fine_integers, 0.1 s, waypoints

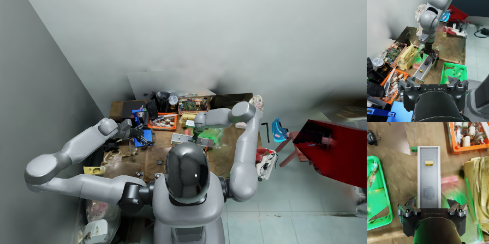R 479 -73 49, 5 16 -99, 97 -26 1, 90. L 389 180 334, 18 -66 -73, -97 -24 -2, 92. Camera -193 9 1502, 49 -1 -87, -6 -100 -2
47887,-7311,4928,-24074,-18508,-2069,8984,38937,18048,33390,20260,-15930,8193,9184

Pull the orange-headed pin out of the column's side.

47387,-7275,7718,-23937,-18552,-1982,9034,40280,16313,30517,20052,-16868,7612,9204
